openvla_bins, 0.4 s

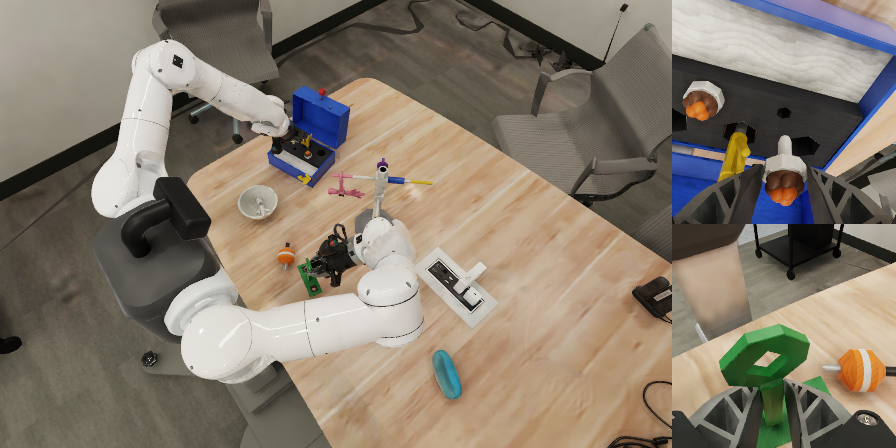R -71 131 1103, -79 37 48, -6 -84 55, 14. L -148 -299 1377, 15 3 99, -96 -25 16, 26. Camera 1146, 0 -51 -86

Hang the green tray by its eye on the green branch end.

128 128 128 128 128 128 22 127 138 112 125 139 154 60
